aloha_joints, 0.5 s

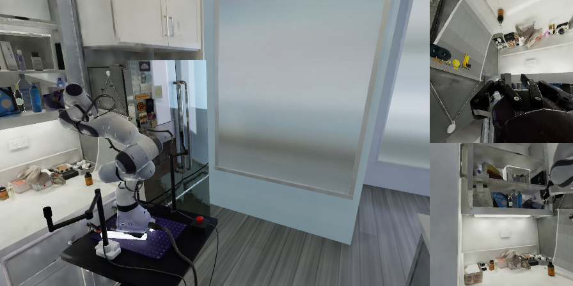R joints -25 -72 20 -148 -4 133 23, 363 -42 533, 71 -47 -53, 54 84 -2, 52. Camera -919 965 826, 35 -89 -31, -93 -37 0
[-0.438, -1.258, 0.353, -2.588, -0.061, 2.319, 0.394, 0.59]

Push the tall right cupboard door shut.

[-0.528, -1.031, 0.503, -2.423, -0.034, 2.383, 0.503, 0.60]
